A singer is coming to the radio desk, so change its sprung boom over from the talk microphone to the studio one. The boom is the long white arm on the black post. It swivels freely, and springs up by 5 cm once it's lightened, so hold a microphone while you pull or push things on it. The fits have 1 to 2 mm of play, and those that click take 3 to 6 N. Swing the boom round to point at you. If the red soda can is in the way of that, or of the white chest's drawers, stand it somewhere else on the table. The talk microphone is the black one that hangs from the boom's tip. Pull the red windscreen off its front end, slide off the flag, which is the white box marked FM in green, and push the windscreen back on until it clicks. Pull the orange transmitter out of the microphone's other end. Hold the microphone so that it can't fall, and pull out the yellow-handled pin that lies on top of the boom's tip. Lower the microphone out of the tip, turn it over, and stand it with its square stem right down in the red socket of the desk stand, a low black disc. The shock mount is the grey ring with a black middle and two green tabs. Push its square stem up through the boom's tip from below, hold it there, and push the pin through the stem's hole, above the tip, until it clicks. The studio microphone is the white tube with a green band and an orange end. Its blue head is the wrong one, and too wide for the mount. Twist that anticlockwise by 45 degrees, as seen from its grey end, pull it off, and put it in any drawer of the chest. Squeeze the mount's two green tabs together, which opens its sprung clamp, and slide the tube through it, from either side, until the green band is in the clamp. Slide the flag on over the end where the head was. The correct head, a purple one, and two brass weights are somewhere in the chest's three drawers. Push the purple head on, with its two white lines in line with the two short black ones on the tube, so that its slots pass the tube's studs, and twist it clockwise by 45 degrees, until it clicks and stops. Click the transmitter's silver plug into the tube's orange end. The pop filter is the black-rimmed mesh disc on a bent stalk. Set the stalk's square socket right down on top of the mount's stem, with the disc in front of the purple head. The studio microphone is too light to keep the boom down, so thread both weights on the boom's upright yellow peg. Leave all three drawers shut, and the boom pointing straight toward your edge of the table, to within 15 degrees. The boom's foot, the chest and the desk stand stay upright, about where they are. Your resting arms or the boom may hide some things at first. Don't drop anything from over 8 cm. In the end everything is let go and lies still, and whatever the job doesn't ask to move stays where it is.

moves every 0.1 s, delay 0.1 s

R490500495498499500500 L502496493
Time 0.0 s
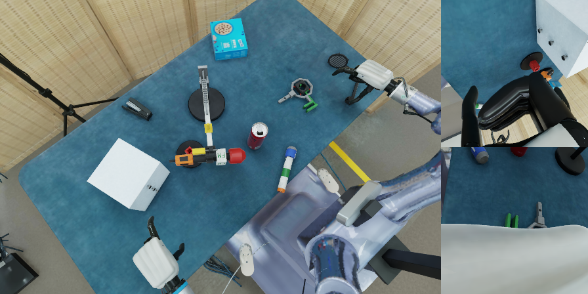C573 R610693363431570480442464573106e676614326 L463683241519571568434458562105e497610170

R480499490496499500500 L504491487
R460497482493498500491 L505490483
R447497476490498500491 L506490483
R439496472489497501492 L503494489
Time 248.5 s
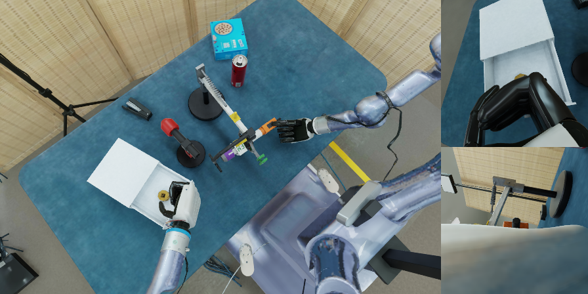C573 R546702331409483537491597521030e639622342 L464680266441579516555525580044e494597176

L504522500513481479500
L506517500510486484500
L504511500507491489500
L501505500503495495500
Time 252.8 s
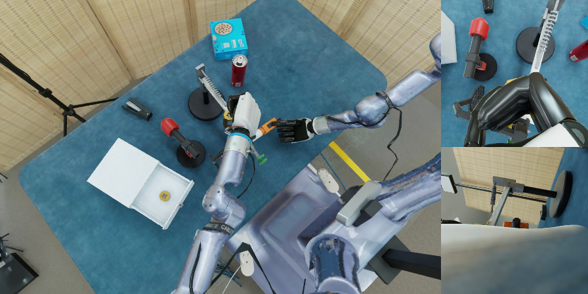C573 R546702331409483537491597521030e639622342 L511666327465590528562500578033e484617211

L509511510
L501507502
L500502501
hold
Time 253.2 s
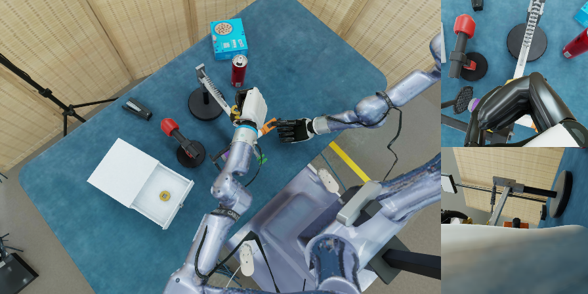C573 R546702331409483537491597521030e639622342 L513668329465589528563501577033e485621216

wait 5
L500502500502500499490
L500504501504500498490
L500508500502500498490
L500509500
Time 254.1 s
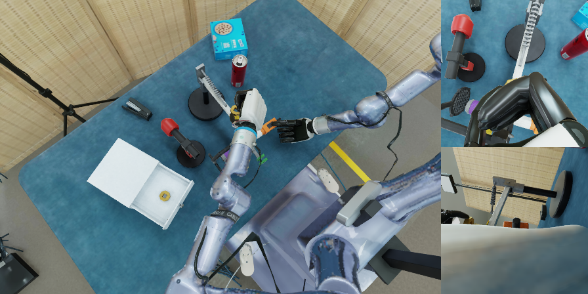C573 R546702331409483537491597521030e639622342 L513670329466589531563497577033e485624215

L500509499
L500508499
L500504499
hold
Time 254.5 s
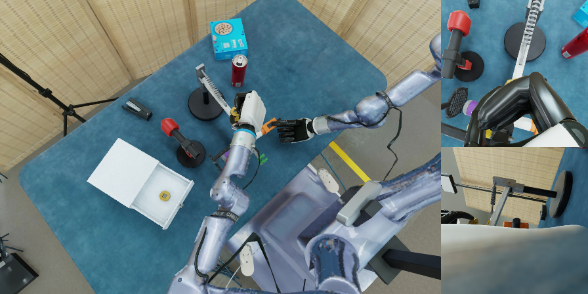C573 R547702331409483537491597521030e639622342 L513672329466589531563497577033e486626215

hold
hold
hold
L500506500
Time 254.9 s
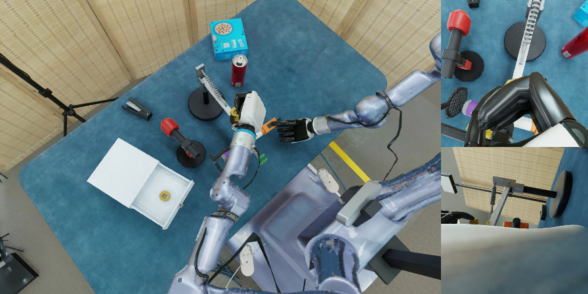C573 R547702331409483537491597521030e639622342 L513673329466589531563497577033e486627215

L500510500
L500514499
L500514500
L500511500
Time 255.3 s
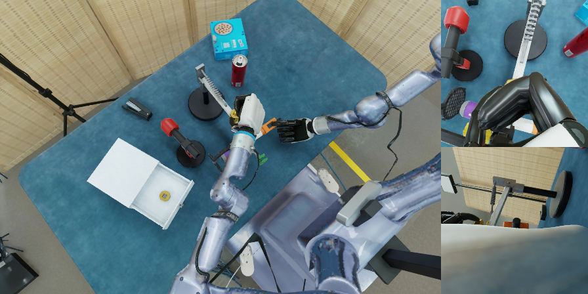C573 R547702331409483537491597521030e639622342 L513677329466589531563497577033e487630215

L501507500
L501503500
hold
hold
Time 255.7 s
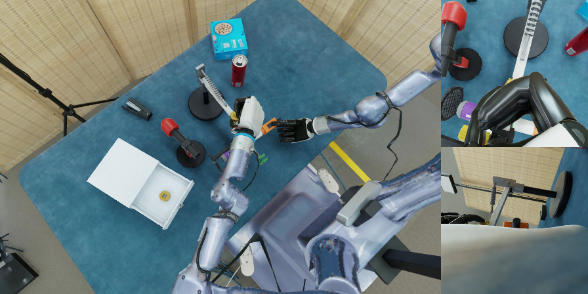C573 R547702331409483537491597521030e639622342 L513679329466589531563497577033e488632215

hold
L500500500500500500524
L500500500500500500524
L500500500500500500518
L500500499500500500506
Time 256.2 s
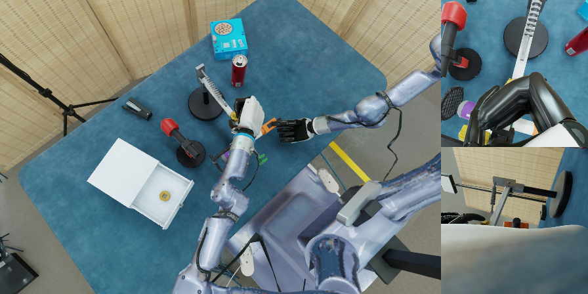C573 R547702331409483537491597521030e639622342 L513679329466589531563497577043e488632215

L503497497
L505494496
L507485489499501500500
L508478481
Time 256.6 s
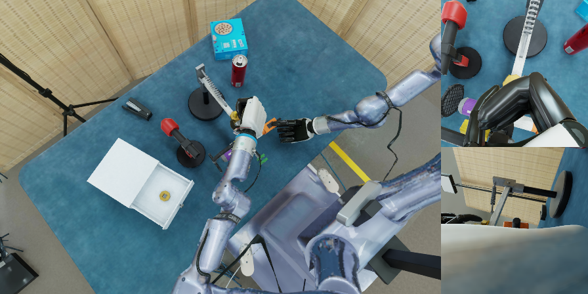C573 R547702331409483537491597521030e639622342 L515676327467589531564497577044e487627212

L492474472495501498500
L474476465492501496500
L456491465492497496500
L452508465492494494500
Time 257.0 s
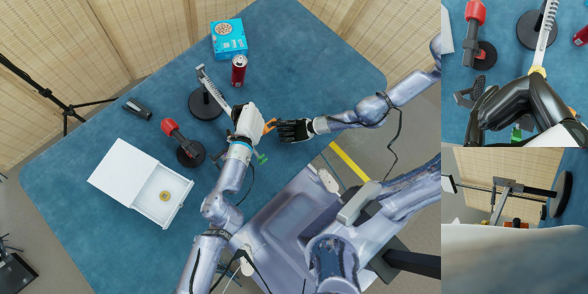C573 R547702331409483537491597521030e639622342 L508668314472593523564500577044e484608205

L447518463493490492500
L450517463495488490500
L454515457496488488500
L456510452496488489500
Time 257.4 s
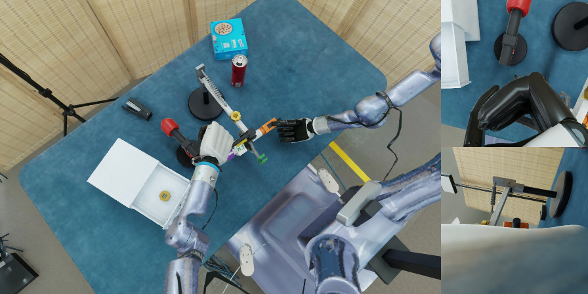C573 R547702331409483537491597521030e639622342 L487675298485598511551498586044e486596199

L459510450496490490500
L460513450496491490500
L459519452495492492500
L458522455494493493500
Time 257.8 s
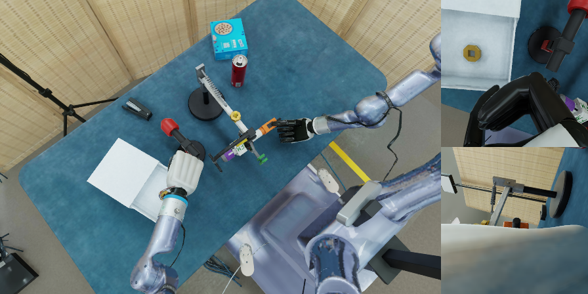C573 R547702331409483537491597521030e639622342 L470681278499600504538497593044e487595193

L469518468495495494500
L478512479496497497500
L491505492
L498502498
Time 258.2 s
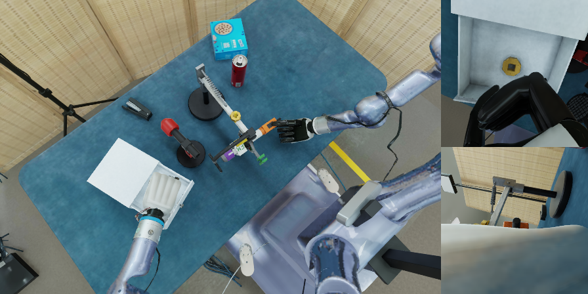C573 R546702331409483537491597521030e639622342 L460686268504600498532501595044e487598193

L502500502
hold
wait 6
L497508501
L494516502
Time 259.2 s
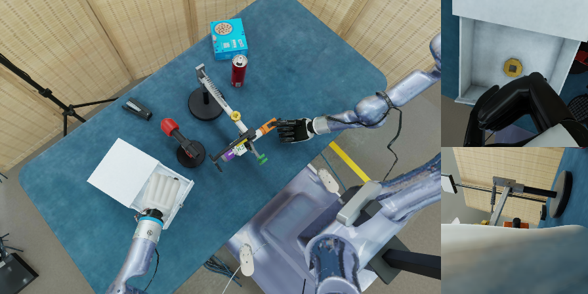C573 R547702331409483537491597521030e639622342 L460687268505600498532500595044e486601194

L493522502
L492524502
L494520502
L496514502
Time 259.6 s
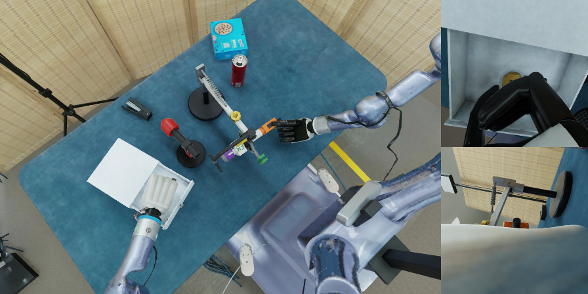C573 R546702331409483537491597521030e639622342 L457696269505600498532501595044e485608196

L499506501501500499460
L500502500500500499460
L500501499500500500473
L499501499500501501473
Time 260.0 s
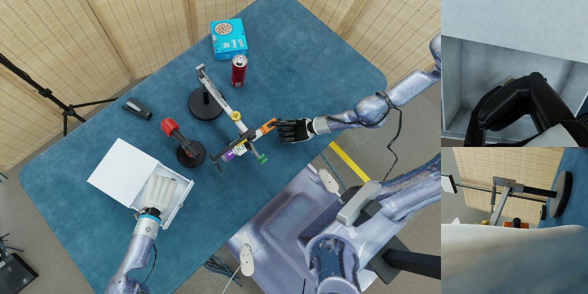C573 R546702331409483537491597521030e639622342 L457698270505600498532500595033e485611198

L500501499500500500473
hold
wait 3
L500496499
L500492499
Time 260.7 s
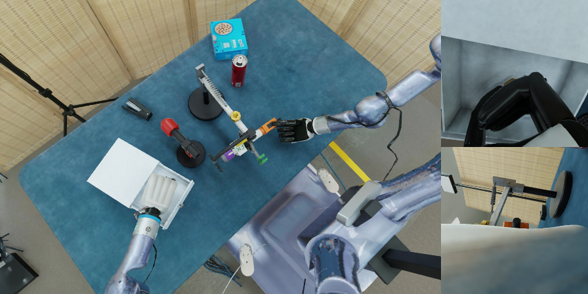C573 R546702331409483537491597521030e639622342 L457698270505600498532500595033e485610197

L499478500
L499467501
L507464511498499501490
L516468520496497500490
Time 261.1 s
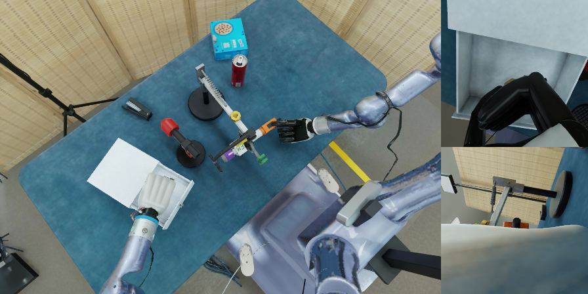C573 R546702331409483537491597521030e639622342 L458688270505600496531502595033e486600197

L530472533493496499490
L537478539491494499490
L542479544491494500490
L541479544491493501490
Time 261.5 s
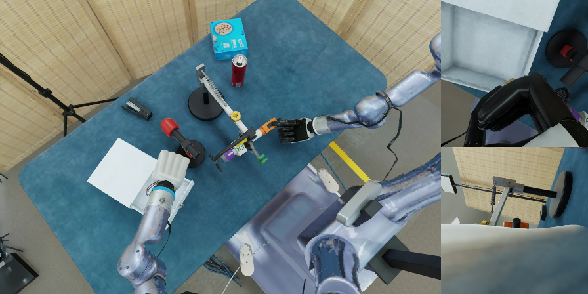C573 R546702331409483537491597521030e639622342 L472679284509598484523513597033e489585204

L541479547493493502490
L541481548495493503490
L544479546498492503490
L548477544501492503490
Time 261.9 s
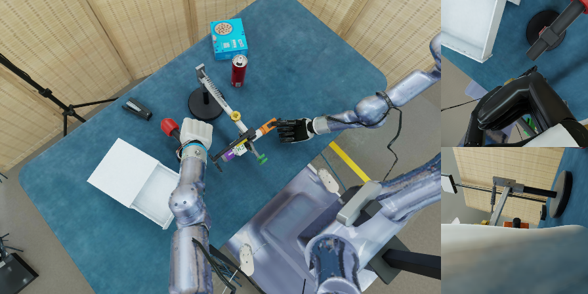C573 R546702331409483537491597521030e639622342 L490671303509597478510521597033e494578218

L549477545506491503490
L548479546510490503490
L538493546513491504490
L531506546514491505490
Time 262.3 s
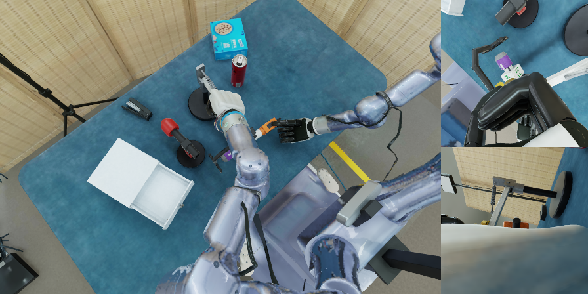C573 R547702331409483537491597521030e639622342 L508664322508599492495508600033e494585232

L518513528509494503490
L509511514504499501490
L499505505
L499502501
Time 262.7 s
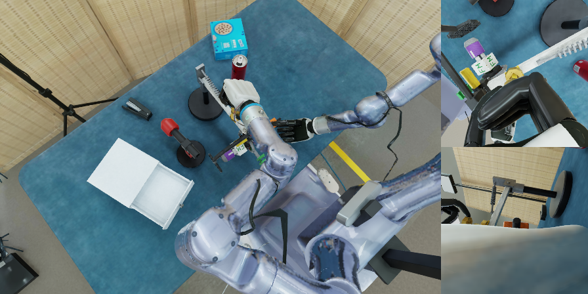C573 R547702331409483537491597521030e639622342 L513668330506600500490500599033e495596242

hold
hold
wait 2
L500501500503500500490
L501504499505500500490
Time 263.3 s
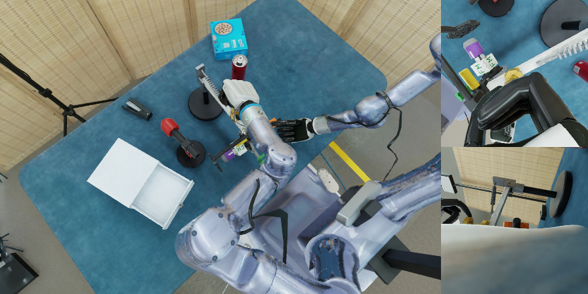C573 R546702331409483537491597521030e639622342 L513668330506600502489498599033e495598242

L501508498503500500490
L501509499
L500508500
L499508500
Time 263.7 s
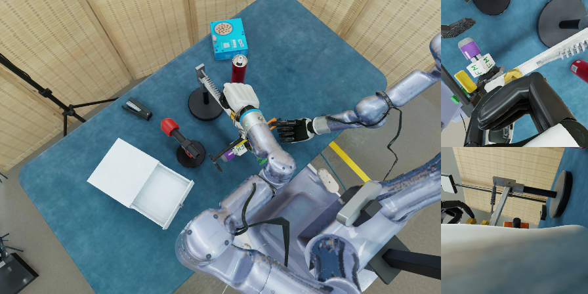C573 R546702331409483537491597521030e639622342 L513671329506600505490496599033e494602242

L498504500
hold
hold
hold
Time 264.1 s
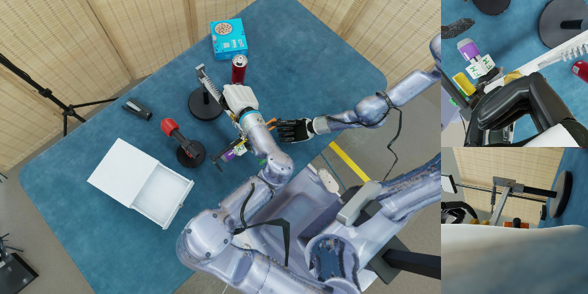C573 R546702331409483537491597521030e639622342 L513673329506600505489496599033e493604242

L500505500
L500510500
L500510499
L500507500
L500503500
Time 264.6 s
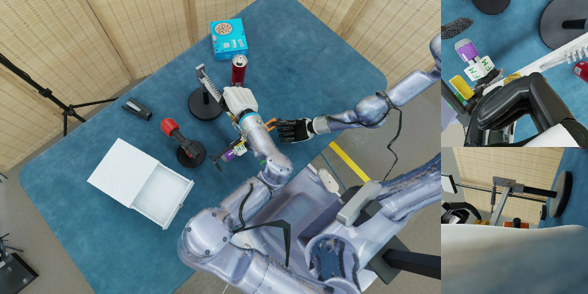C573 R546702331409483537491597521030e639622342 L513676330506600505490496599033e493606242

hold
hold
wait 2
L500500500500500500524
L500500500500500500524
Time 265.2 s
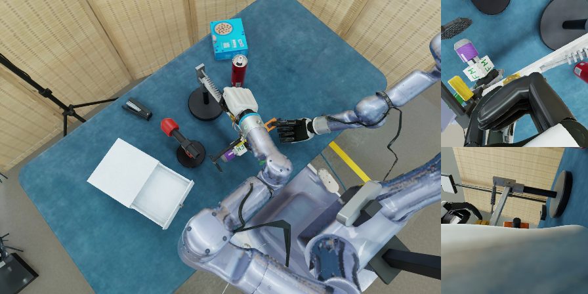C573 R546702331409483537491597521030e639622342 L513676329506600505489496599033e493606242

L501500500500500500518
L501500500500500500506
L505498500
L509495501
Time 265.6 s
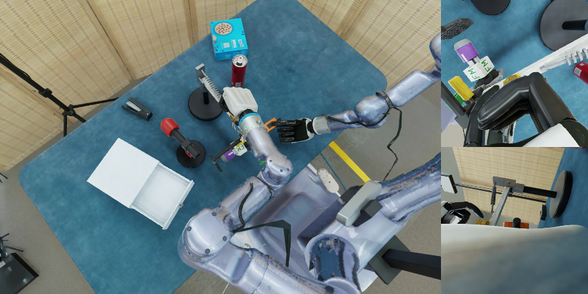C573 R546702331409483537491597521030e639622342 L513676329506600505489496599044e494605242

L515486498499503500500
L519478494498505500500
L507470478495511500500
L495466463492516499500
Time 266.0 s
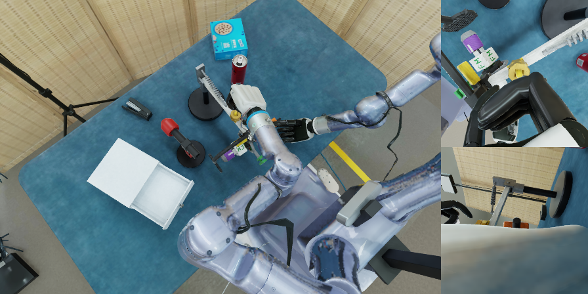C573 R546702331409483537491597521030e639622342 L519668325506600500499500600044e493597237

L489478449492516496495
L494489442493517494495
L493510439495517498494
L490521442498518502495
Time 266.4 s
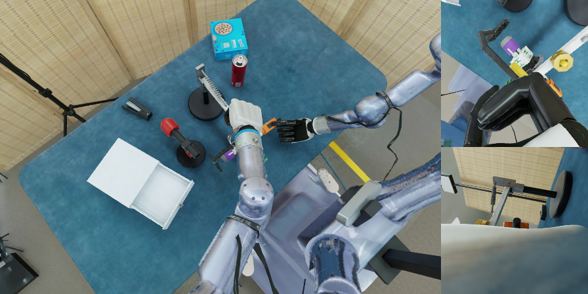C573 R546702331409483537491597521030e639622342 L514663303507599489523509597043e490584212

L483525451500519510500
L476522462502520517500
L473518472503520521494
L471515477503519522494
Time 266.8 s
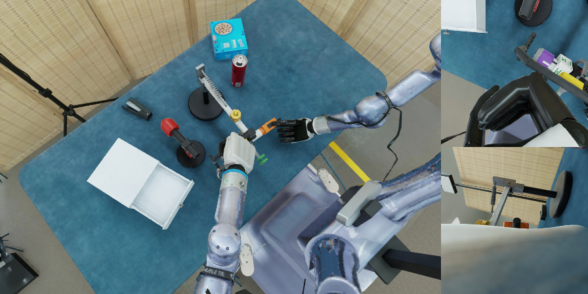C573 R546702331409483537491597521030e639622342 L505673286480598492548516586037e490589192

L469518477504515523495
L469523474506512523500
L474533467507504518500
L478541462508496513500
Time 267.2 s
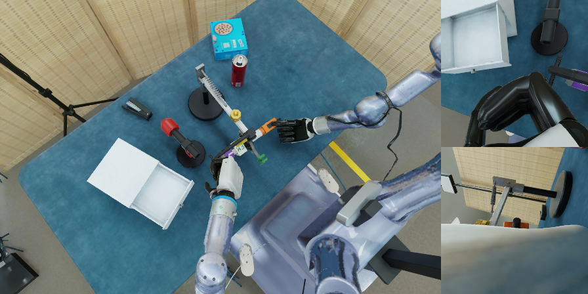C573 R546702331409483537491597521030e639622342 L492682276448585506555528579032e495602176

L472538460507493508500
L465532461507494505500
L466518473505498504500
L474507484503501503500
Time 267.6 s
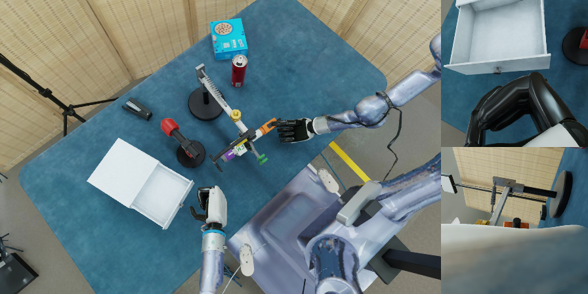C573 R546702331409483537491597521030e639622342 L479695260439579509547526584032e507621160

L487499495502502502500
L497500498
hold
hold
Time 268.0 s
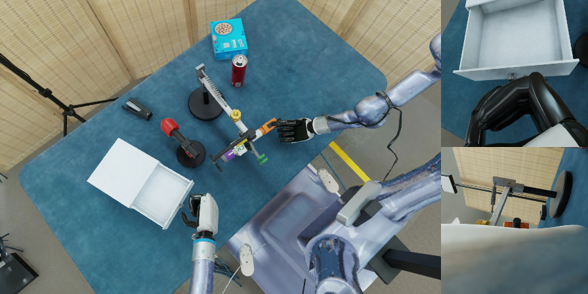C573 R546702331409483537491597521030e639622342 L475695259437577512548526584032e509624159

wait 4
L495500503
L490500505
L485500508
L483500511
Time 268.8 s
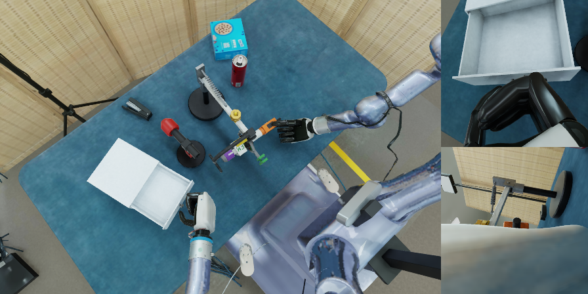C573 R546702331409483537491597521030e639622342 L472695261438577512548526584032e506624162

L476499515
L471499517
L468499519
L466499520
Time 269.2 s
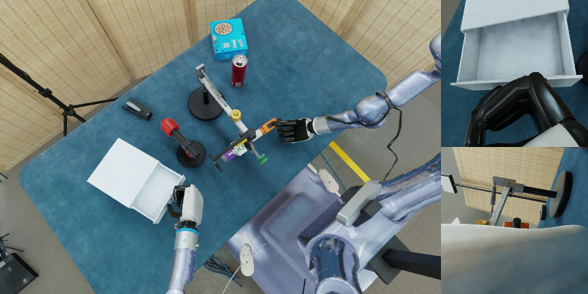C573 R546702331409483537491597521030e639622342 L461695267438577512548525584032e500625169

L466499520
L467499520
L474499516
L481499512
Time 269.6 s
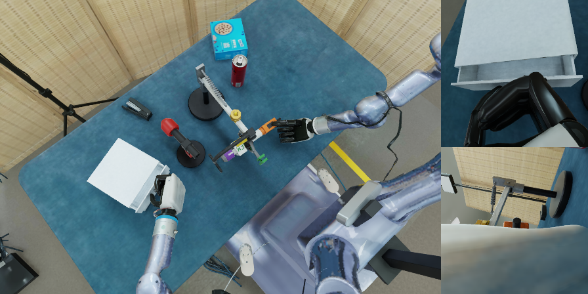C573 R546702331409483537491597521030e639622342 L448695275438577512548526584032e493627179

L489500507
L493500504
L497500502
hold
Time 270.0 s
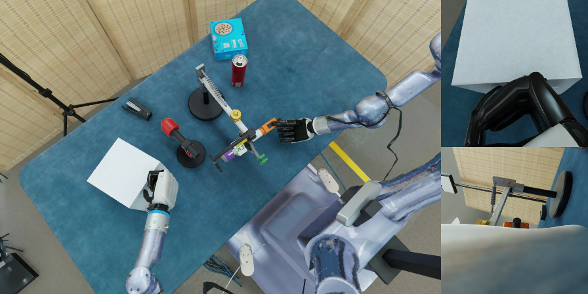C573 R546702331409483537491597521030e639622342 L445695277438577512548525584032e491627183

hold
hold
R500500500500500500526 L504500498
R500500500500500500526 L508500495
R501500500500500500519 L515501483
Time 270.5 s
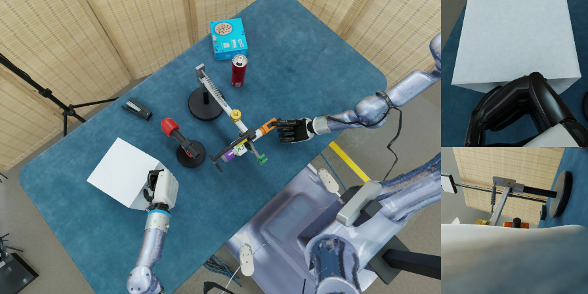C573 R546702331409483537491597521040e639622342 L447695276438577512548525584032e493627180

R501500500500500500506 L518501473
R504501500 L513501458
R507501501 L507499449
R518501504 L503500456
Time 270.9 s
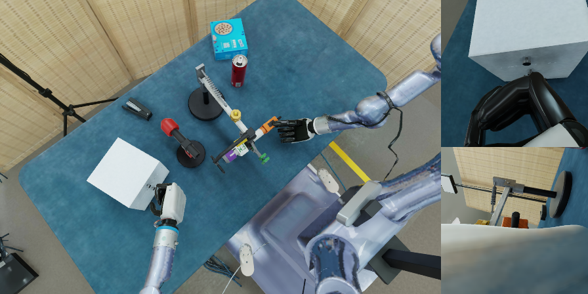C573 R548702331409483537491597521042e642622342 L451695261437577512548526584031e498625171

R527500508 L503500471
R533497522 L502499486
R535493534 L501500494
R535491543
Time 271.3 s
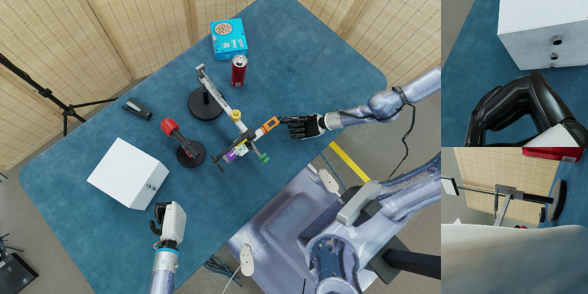C573 R560701339409483537491597521042e651616340 L452695254438577512548526584031e502624166

R534489544
R525491533
R517494522
R506496508
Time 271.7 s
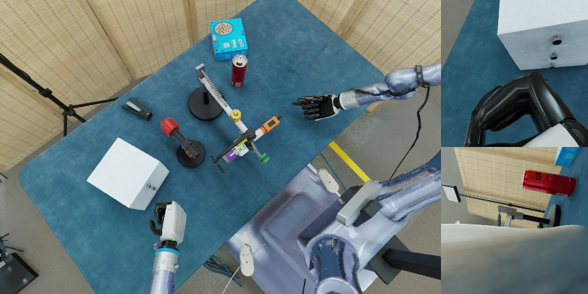C573 R570698353409483537491597521043e659608337 L452695253438577512548526584031e502624166

R502498503
hold
hold
hold
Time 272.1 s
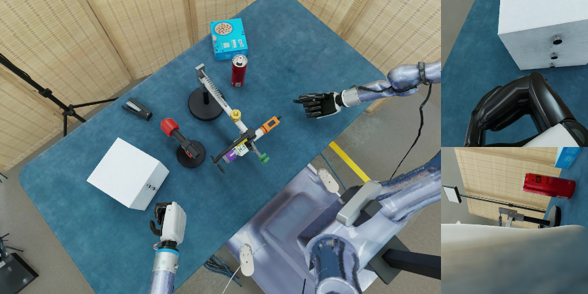C573 R571697354409483537491597521043e659607337 L452695253438577512548526584031e502624166

hold
R497501492500500499500
R493502483499499498500
R485505465497499497500
R480507453497499496500
R472508448496498496500
